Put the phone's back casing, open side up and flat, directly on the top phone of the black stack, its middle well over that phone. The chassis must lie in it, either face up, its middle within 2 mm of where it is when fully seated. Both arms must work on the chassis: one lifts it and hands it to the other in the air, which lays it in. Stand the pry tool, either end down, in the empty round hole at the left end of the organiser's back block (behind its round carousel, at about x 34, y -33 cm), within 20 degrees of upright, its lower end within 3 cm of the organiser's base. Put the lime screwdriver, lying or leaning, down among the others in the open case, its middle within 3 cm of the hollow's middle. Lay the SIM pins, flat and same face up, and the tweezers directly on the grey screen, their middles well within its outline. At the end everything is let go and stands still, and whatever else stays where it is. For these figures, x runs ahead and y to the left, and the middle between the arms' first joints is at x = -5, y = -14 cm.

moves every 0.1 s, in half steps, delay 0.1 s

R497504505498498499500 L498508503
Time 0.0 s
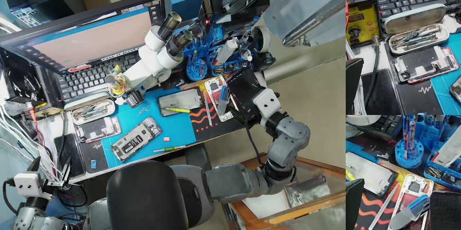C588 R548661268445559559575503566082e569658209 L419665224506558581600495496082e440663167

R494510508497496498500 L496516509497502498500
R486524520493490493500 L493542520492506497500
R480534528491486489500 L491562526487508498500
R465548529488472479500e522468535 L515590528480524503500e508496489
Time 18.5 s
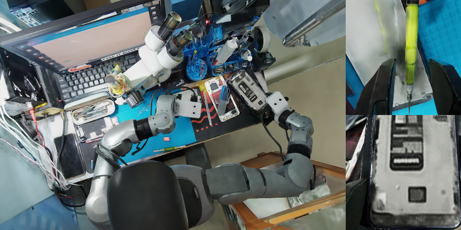C588 R579706268456575549575501566077e576645214 L506707260519598497489499401027e464659236

R505500496
R505500496
hold
hold
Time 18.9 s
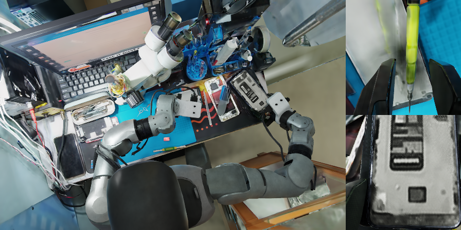C588 R580706267457576549576500565077e576645214 L507706260519598497489499401027e464660236

hold
L500510500501500498495
L500522500500498500495
L500532500500498500493
L496536502500498500495
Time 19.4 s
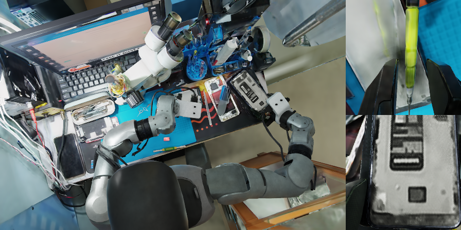C588 R580706267457576549576500565077e576645214 L507709260520598497489499401020e464660235

L497526500
L498514499
L498506499
L500506497
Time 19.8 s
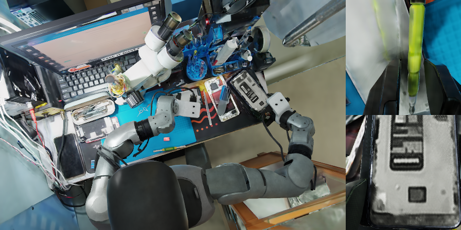C588 R580706267457576549576501565077e576645214 L507711260520598498489500401018e464662234

L500506497497500500482
L500506497497500500482
L500504497499500502491
L498504496499500502491
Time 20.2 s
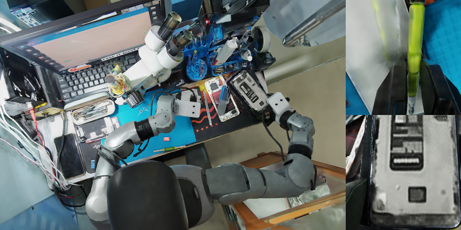C588 R580706268457576549576501565077e576645214 L507712260520598497489499401010e464662234

L498504496499500502491
R500500500500500500514 L498498496
R500500500500500500506 L498492496
L500482497
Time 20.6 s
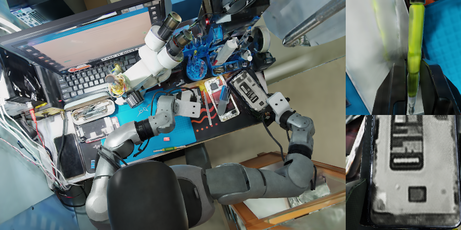C588 R580707267458577548576501565081e576645214 L507712260520598497489499401010e464662235

L500472500
R499492502 L485470490505510493491
R499486502 L470474476507522490491
R498474503 L461476462510528485491
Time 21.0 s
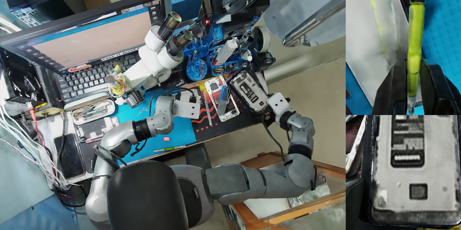C588 R580707266458577547576502565081e576644213 L503708258521598498486501401010e459661234

R496464509 L466476454512532484491
R473462520508504506500 L453478449513528482491
R448464529514506508500 L443478450516524482491
R426468531515510510493 L433478453516514482491e398488430
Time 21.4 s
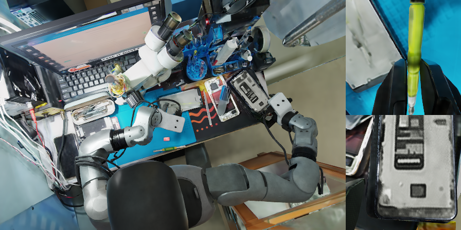C588 R577702267458576549577501564081e577640211 L492706249528596498472507404010e442662226

R416472531513512509493 L428476459516508484491e405476420
R409476528511518508485 L422478462513500489491
R406482522507520507488 L414480469513496495491
R407488510503522507483 L396480488510484503491
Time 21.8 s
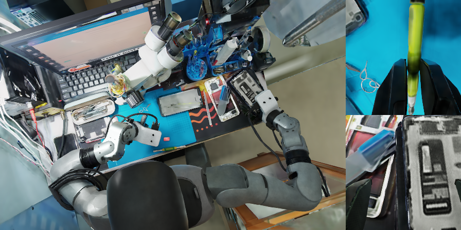C588 R563699271461572557583500556064e578637208 L475704242532595506474515405010e426657212

R410496502499524504488e496516488 L383482503510474507491
R416506490493526503483e494526491 L376488530507460507491
R421514481489526502488 L372494546504450505491
R428520471484524498484 L377500562502442501491
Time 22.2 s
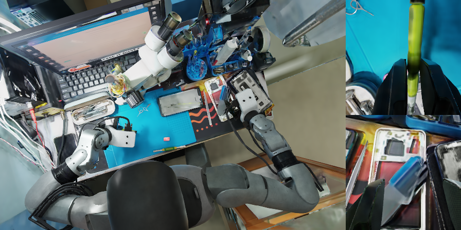C588 R549699271470573562591502542042e577640207 L453703245524596515494517402010e419649200

R432524464481522499489 L378504568500436497491e503508502
R441528456478520497485 L402508563501444496491e506522512
R448530453477520494490 L419508553502452494491
R458530453476516493495 L448516529500472497491
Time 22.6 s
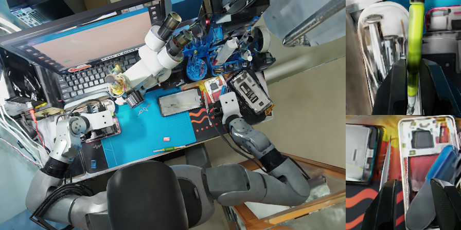C588 R540704266481580557596502528023e575646209 L436706255520596521527515405010e420650201

R464528455477512494500 L472520515501486498491
R477520464482508494500 L487518505
R480514473488504496500 L489514502
R486506485493502500500 L490506500
